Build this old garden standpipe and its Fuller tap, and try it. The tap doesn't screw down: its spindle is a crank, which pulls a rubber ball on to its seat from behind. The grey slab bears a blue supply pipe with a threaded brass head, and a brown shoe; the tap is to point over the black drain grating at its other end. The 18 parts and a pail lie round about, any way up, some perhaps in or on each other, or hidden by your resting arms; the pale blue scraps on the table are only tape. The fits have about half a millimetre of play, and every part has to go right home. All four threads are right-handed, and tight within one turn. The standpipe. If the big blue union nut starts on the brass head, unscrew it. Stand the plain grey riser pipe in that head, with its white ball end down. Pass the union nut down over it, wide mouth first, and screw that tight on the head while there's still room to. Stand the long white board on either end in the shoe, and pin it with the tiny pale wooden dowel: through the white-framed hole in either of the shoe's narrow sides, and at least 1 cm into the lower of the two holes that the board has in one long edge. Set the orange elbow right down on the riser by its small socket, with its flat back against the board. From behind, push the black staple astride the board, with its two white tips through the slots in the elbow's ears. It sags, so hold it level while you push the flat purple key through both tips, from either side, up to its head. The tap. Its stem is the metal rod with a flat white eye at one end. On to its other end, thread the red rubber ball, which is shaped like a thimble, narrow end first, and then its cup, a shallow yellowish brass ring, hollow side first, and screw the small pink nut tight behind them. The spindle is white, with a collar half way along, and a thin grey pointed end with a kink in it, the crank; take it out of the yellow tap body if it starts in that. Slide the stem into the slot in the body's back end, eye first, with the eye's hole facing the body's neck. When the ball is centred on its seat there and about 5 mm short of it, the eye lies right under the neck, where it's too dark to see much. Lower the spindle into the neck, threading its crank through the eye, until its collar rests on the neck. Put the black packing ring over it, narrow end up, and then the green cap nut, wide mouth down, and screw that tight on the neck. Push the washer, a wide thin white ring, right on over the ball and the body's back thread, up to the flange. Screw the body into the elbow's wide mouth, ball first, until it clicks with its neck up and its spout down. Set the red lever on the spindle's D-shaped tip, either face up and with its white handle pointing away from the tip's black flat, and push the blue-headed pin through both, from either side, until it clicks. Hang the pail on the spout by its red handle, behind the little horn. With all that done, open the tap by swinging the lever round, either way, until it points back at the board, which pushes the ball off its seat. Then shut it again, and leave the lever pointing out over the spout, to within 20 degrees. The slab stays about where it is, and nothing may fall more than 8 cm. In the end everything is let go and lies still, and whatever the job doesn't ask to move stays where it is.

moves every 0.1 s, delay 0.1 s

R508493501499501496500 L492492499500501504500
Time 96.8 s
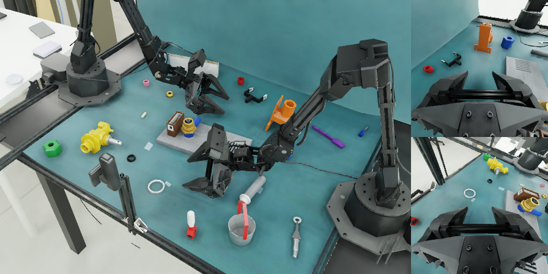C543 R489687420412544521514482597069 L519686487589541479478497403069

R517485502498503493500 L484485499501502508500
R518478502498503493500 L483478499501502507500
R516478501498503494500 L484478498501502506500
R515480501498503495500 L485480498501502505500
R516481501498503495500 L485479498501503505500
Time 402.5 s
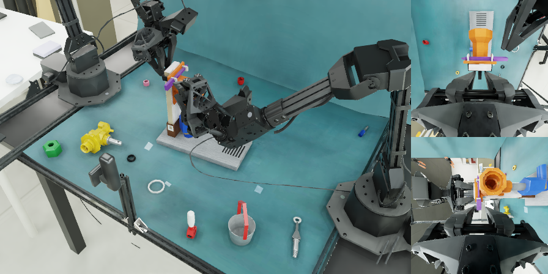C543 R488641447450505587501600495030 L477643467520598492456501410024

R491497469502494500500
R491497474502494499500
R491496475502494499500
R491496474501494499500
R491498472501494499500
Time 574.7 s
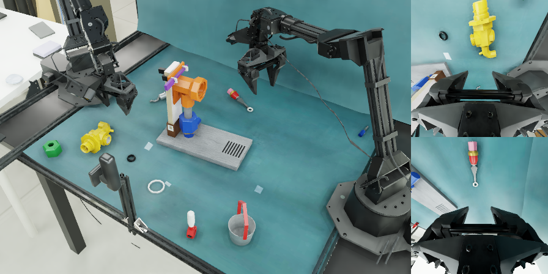C543 R546673490507599488582501557063 L438679472502600505415499553068

L489496476500496499500
L489496476500496499500
L489496478500496499500
L488496475500494499500
L486496474500494499500
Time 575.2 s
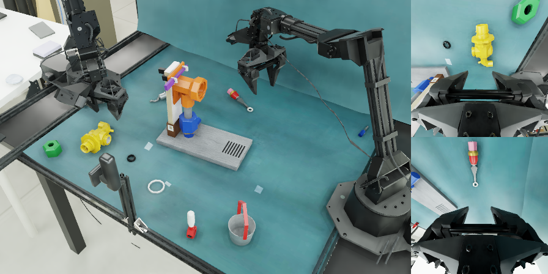C543 R546673490507599488582501557063 L432678464502600507410499544068

L486497474499494499500
L491497480499496499500
L493501483
L495503484499498499500
L495504486
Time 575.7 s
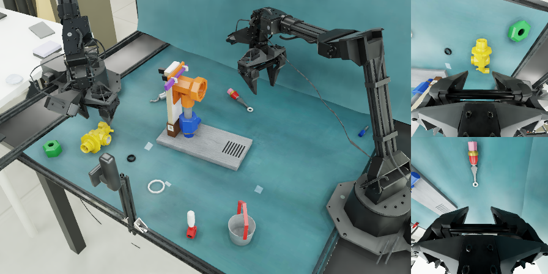C543 R546673490507599488582501557063 L427678458502600509408498539068

L497505489
L499506491
L500506492
L500508494
L500507496
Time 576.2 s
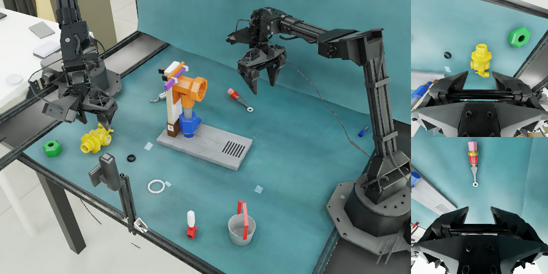C543 R546673490507599488582501557063 L427681456502600508407499538068

L500505497
L499503497
L499502498
L499502498
L500501497
L500501497
L499501497
L499501497
L499501497
L500501497
L500501497
L500501497
L499501497
L498509496
L498515495
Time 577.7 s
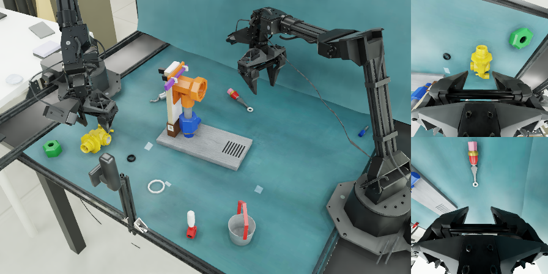C543 R546673490507599488582501557063 L426683455502600507407499538068

L499513496
L499513498
L500513499
L500511499
L500510500
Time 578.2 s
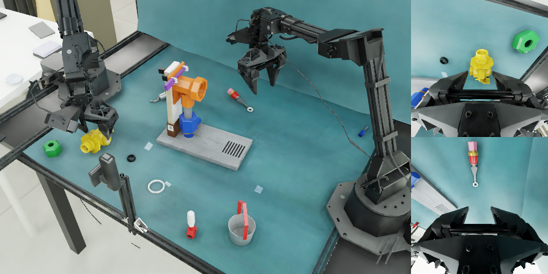C543 R546673490507599488582501557063 L426688455502600507407499538068

L500510500
L500509500
L501507500
L501506501
L502507502
